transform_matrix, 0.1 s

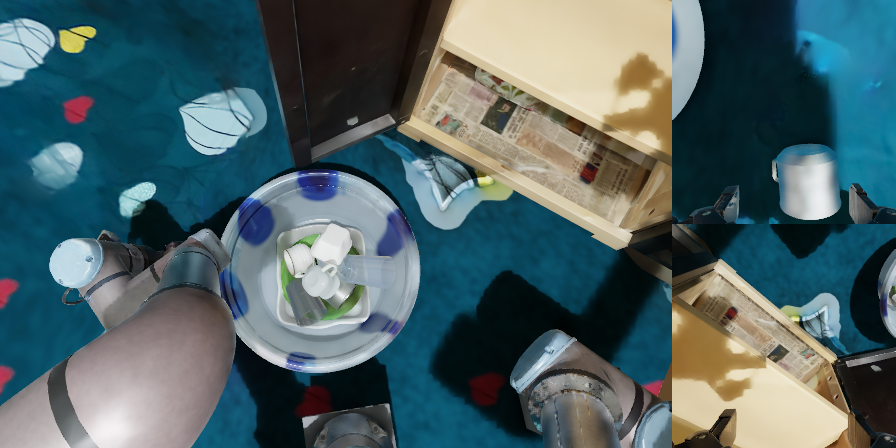R 376 -274 622, 47 3 -88, -2 100 3, 88. L 418 556 115, 13 -13 -98, -33 93 -17, 87. Camera 209 219 1101, 24 -4 -97, -14 -99 0
right matrix: -0.882 -0.021 0.470 0.376 -0.007 0.999 0.033 -0.274 -0.471 0.026 -0.882 0.622; gripper: 0.088
left matrix: -0.934 -0.334 0.131 0.418 -0.350 0.928 -0.129 0.556 -0.079 -0.166 -0.983 0.115; gripper: 0.087

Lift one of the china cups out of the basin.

left matrix: -0.998 -0.038 0.055 0.406 -0.048 0.981 -0.191 0.503 -0.047 -0.193 -0.980 0.212; gripper: 0.088
